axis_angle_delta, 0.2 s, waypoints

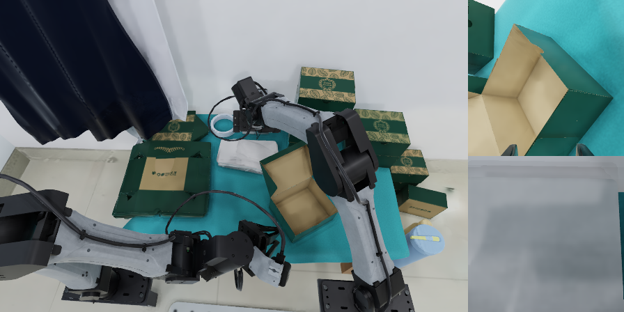R 496 -48 45, 55 -1 -84, 1 -100 1, 98. L 108 -94 110, 46 -74 -49, -64 11 -76, 30. Camera -84 -34 738, 54 6 -84, 6 -100 -4

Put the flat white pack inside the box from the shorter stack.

right position: 1.6 0.1 -1.8; rotation: 0.50 -0.56 0.66 1.3; gripper: 9.8
left position: 0.0 0.0 0.0; rotation: -0.10 0.85 0.52 0.5; gripper: 3.0
